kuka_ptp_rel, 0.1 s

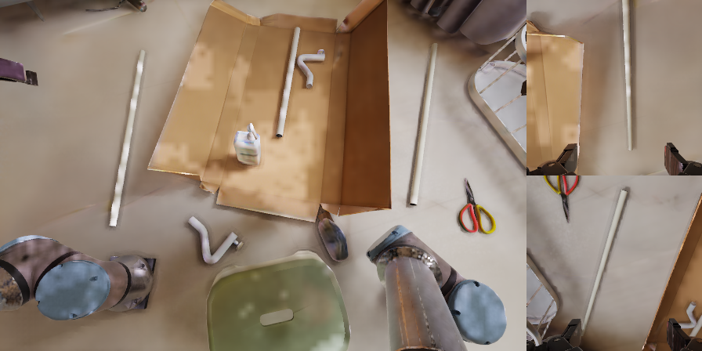R joints 46 -126 110 -96 -71 -39, 381 -480 424, 48 -2 -88, 2 100 -1, 87. L joints 72 -127 112 -103 -80 -15, 371 488 431, 50 2 -86, -1 100 1, 88. Camera 76 1 756, 35 4 -94, 5 -100 -2

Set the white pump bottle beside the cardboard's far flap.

R: PTP_REL {A1 3.92, A2 1.70, A3 0.33, A4 -1.20, A5 -1.15, A6 2.62}
